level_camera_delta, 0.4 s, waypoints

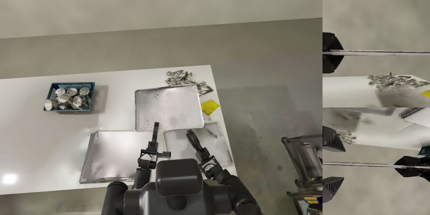R 144 1040 363, -47 1 88, 0 -100 1, 51. L -51 1040 421, 14 0 99, -1 100 0, 3. Camera 1219, -2 89 46, 100 2 0

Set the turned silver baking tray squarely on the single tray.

R486501524500508500499 L501497501501500499497
